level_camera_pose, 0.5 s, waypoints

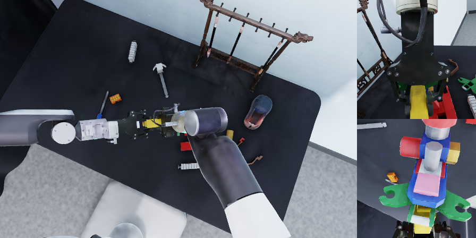R -57 803 186, -46 87 18, 10 26 -96, 26. L -94 824 188, 88 42 20, 9 25 -96, 28. Camera 1029, 0 97 24, 100 0 0
R486701296454587518510526404026 L477706297588542520509525404028

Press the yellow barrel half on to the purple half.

R486701296454587518510526404040 L477706297588542520509525404000
